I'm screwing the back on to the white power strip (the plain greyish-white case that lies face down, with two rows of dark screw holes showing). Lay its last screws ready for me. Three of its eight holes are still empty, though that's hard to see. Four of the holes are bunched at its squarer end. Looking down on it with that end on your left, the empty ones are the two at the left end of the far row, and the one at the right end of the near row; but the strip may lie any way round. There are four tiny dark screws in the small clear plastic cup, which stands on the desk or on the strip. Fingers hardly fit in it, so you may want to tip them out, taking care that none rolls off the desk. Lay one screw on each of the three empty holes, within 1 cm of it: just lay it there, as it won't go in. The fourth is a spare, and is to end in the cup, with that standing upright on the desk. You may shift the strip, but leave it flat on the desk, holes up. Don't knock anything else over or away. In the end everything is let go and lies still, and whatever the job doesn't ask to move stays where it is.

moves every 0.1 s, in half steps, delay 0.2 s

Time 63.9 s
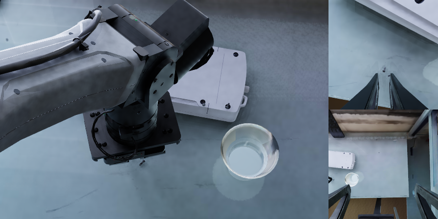C566 R574607316503588548600500493098 L495677313498600498597502523019

L492482498
L492482498
L494482496
L494482496
L494482496
L494482496
L494482496
L494494496500498502500
L494502496498498504500
L494510496496500504500
L492512496496500504500
L494516498496500504500
L498518500
L500520502
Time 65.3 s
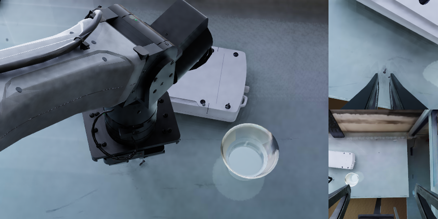C566 R574607316503588548600500493098 L495678313498600498597503524019

L504520504
L504518506
L502512504
L502508504
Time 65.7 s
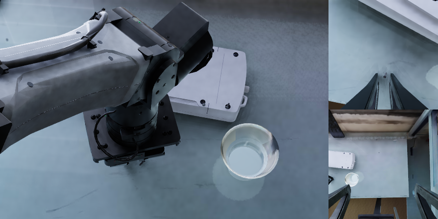C566 R574607316503588548600500493098 L495680313497600496597504524019

L502508504
L502508504
L502508504
L502508504
L502508504
L502508504
L502508504
L502508504
L502508504
L502508504
L502508502
L500508502
L496508498498500504500
L492508494496500504500
L492508494496500504495
L494508496496500504495
L494508496498500504494
L490508493498500506494
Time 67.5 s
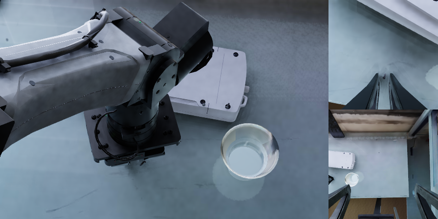C566 R574607316503588548600500493098 L495680313497600496597503524016

L490508493498500506495
L486508493498500508495
L484508493498500508495
L482508491497500510495
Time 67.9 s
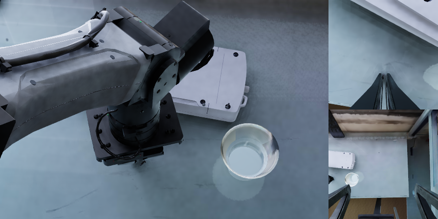C566 R574607316503588548600500493098 L496681313499600496597502524007

L482508491495500510500
L482508491495500510500
L482508491495500510500
L482482491497496510507
L482456491497492510500
L480416495498484508500
L482378505502480506500
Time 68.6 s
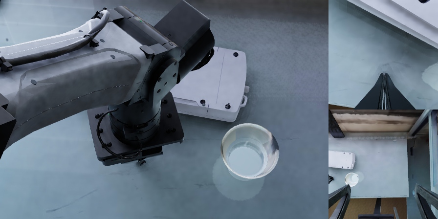C566 R574607316503588548600500493098 L496680313499600495597502525003

L470380530504476502500
L457396546506476502500
L447424545502478504500
L445450547500482506500
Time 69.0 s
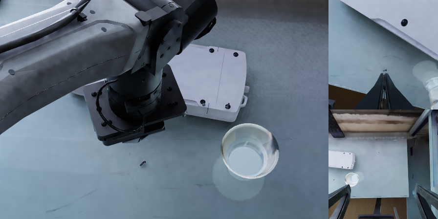C566 R574607316503588548600500493098 L495669318499600496594502534003

L449468553500486506500
L453482557498488506500
L452486563500490506500
L454484566500492504500
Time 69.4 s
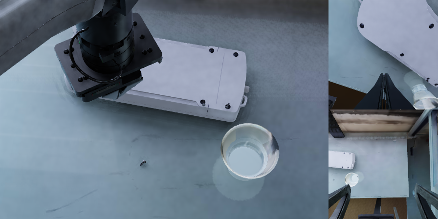C566 R574607316503588548600500493098 L489663329501600497589501546003

L456480564502492504500
L459480558502494504500
L463482546500496504500
L470484534500498504500
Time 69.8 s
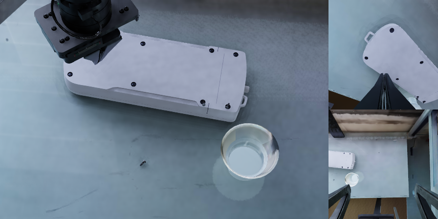C566 R574607316503588548600500493098 L482664342501600498585500553003

L474484527498498504500
L479482517
L487488511500500504500
L492492504500500504500
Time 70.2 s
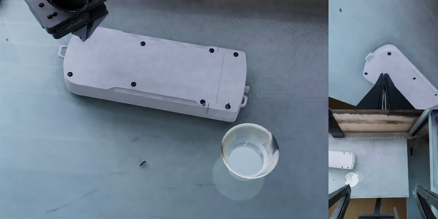C566 R574607316503588548600500493098 L478664349501600499582500557003

L494496500
L496498504500498504500
L496500508
L497500512
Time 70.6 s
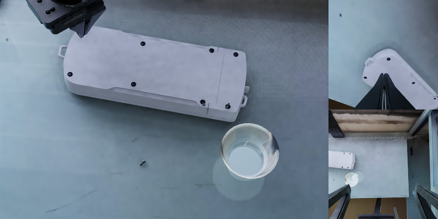C566 R574607316503588548600500493098 L478665351501600498582501557003

L497494512
L497486510506496502500
L496480508506496502500
L496480506506498502500
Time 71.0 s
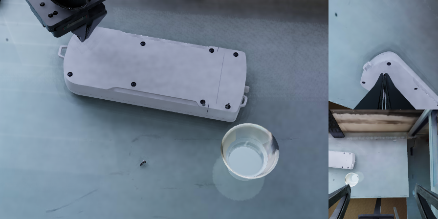C566 R574607316503588548600500493098 L478668351500600496582502557003

L496480506
L496480504
L496480504
L494480504
L496480504
L494480504
L494480504
L496480504
L496480504
L496480502
L496492506
L496500508
L495508510
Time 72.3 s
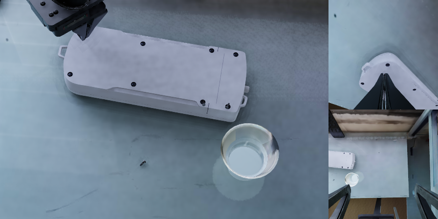C566 R574607316503588548600500493098 L478668352501600497582501558003

L496512506
L494510502
L494508500
L494506502
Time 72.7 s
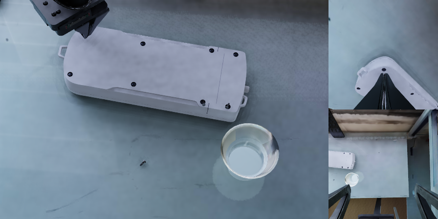C566 R574607316503588548600500493098 L478670353501600498582500558003

L494510502
L494512502
L494510502
L494510500
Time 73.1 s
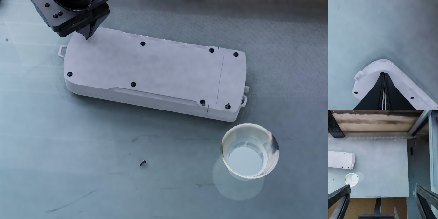C566 R574607316503588548600500493098 L479672354501600499581500558003

L494510500498498506500
L494510500498498506500
L494510500498498506500
L494510500
L494510502
L494510502
L494510502
L494510500
L494510500
L494510500
L494510500
L494510500498500506514
L494510500498500504509
L492510498
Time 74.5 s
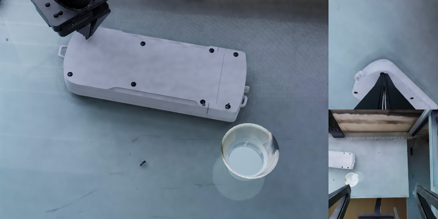C566 R574607316503588548600500493098 L479672354501600498581500558003

L490510493
L492510494
L492510494
L492510494
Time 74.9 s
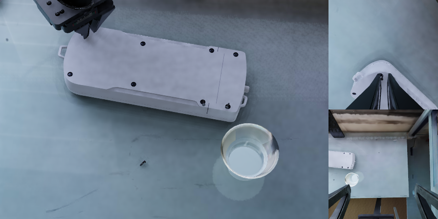C566 R574607316503588548600500493098 L479672355501600499581500558013

L492482494
L492454494
L491428489498496504500
L491402483500492502500
L487408453500488500500
L482424423500486500500
L479434403502486498500
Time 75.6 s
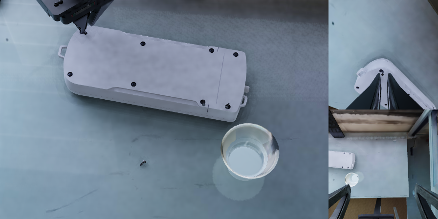C566 R574607316503588548600500493098 L478668355499600498580503560013

L483434403506486496510
L489436417514486495510
L492446421514486493506
L494452420514486493500
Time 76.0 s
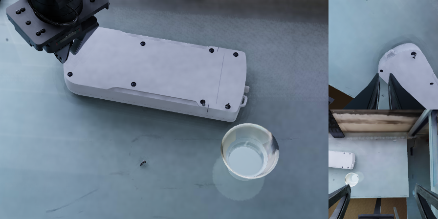C566 R574607316503588548600500493098 L473665340496600492575508566019

L494456420514486493500
L494458422514486493500
L493460419512486493500
L493462417512486493500
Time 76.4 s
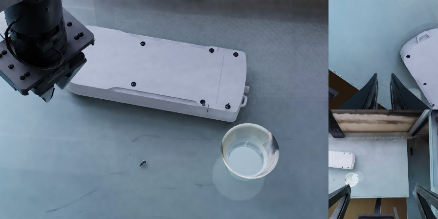C566 R574607316503588548600500493098 L470663326496600493570508571022

L491464417510486495500
L491466413510486495500
L491468413510486495500
L487472411508486494500
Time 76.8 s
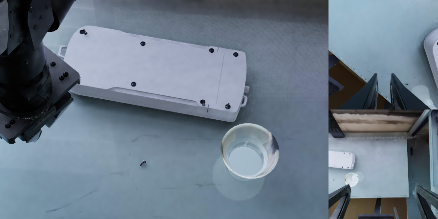C566 R574607316503588548600500493098 L467662313497600494565506576022

L485474409508486494500
L483476405504484494500
L482478401502484496500
L484492401500482496500
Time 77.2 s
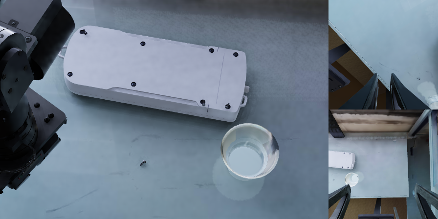C566 R574607316503588548600500493098 L465660300498600498560503580022

L486506399500480498500
L487512407498480498500
L495524444500480498500
L503530478500482496500
